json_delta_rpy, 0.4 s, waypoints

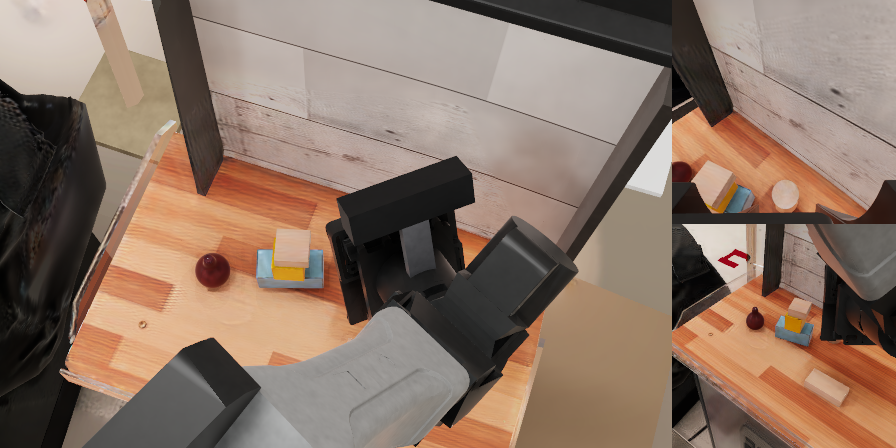R 349 -47 60, 65 56 -51, 65 -76 -1, 50. Camera 70 -104 788, 37 13 -92, 32 -95 0

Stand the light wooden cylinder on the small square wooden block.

{"arm": {"position": {"x": 6.2, "y": 5.3, "z": -21.7}, "rotation": {"roll": 0.2, "pitch": -0.3, "yaw": -0.5}}}
